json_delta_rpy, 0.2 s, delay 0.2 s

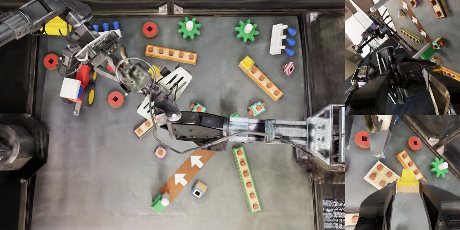R 188 33 145, 67 21 -72, 61 -70 37, 30. L 173 106 189, -68 -62 -39, 61 -18 -77, 51. Camera -6 -8 861, 12 1 -99, 0 -100 -1

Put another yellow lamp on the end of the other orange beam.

{"right": {"rotation": {"roll": 0.1, "pitch": 0.0, "yaw": 0.0}, "grip": 0.00}, "left": {"position": {"x": 17.9, "y": -2.5, "z": -2.6}, "rotation": {"roll": 0.9, "pitch": 2.9, "yaw": 2.4}, "grip": 0.79}}
